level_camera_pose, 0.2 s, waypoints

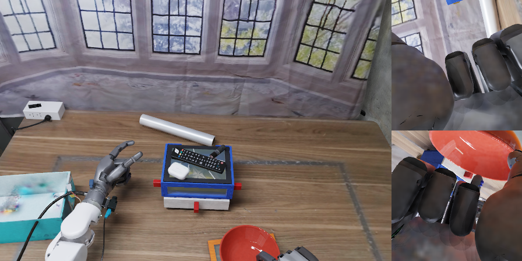R 198 823 355, -30 87 39, 24 47 -85, 41, tips -50 -136 237, -48 -189 237, -17 -140 136, 2 -141 135, 18 -144 125. L -157 762 693, 90 -9 42, -34 46 82, 96, tips -74 112 227, -76 225 225, -28 144 137, -6 148 132, 11 152 128. Camera 918, 2 69 72, 100 -3 0
R550706339470587539524547415041t500500500i500500500m500500500r500500500l500500500 L461691423590491542466546582096t500500500i500500500m500500500r500500500l500500500

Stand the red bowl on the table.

R548711339470587540524547415040
